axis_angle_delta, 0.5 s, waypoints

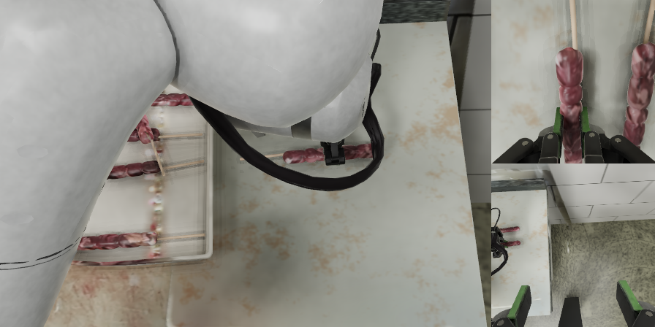R 350 -315 550, 48 1 -88, 0 -100 -1, 91. L 477 3 22, -1 0 -100, 100 8 -1, 20. Camera -8 5 856, 48 14 -86, 6 -99 -12

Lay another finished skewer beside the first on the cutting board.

left position: 0.0 0.3 -0.6; rotation: 0.42 -0.86 0.29 0.2; gripper: 0.0
